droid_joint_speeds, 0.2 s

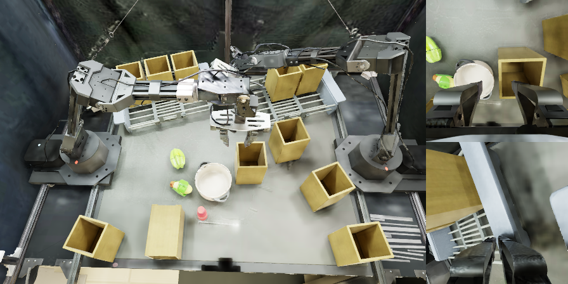R joints -31 25 4 25 25 51, 252 54 95, 13 62 -77, -13 -76 -64, 2. L joints -3 30 -32 1 94 -91, -18 -27 183, 0 1 -100, 1 -100 -1, 43. Camera -380 9 831, 49 4 -87, 4 -100 -3

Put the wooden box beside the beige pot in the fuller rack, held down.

[0.01, -0.01, 0.00, -0.04, -0.01, 0.07, 0.95, -0.02, 0.07, 0.08, -0.02, -0.14, -0.11, 0.19]
